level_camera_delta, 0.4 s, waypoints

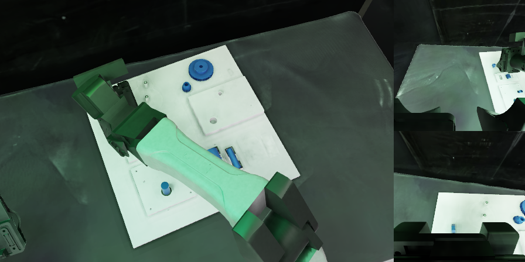R -163 705 345, -30 70 65, 90 -1 43, 32. L -306 544 93, -24 65 72, 95 0 32, 73. Camera 767, 0 91 42, 100 0 0

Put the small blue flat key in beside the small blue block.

R484537513503500503499
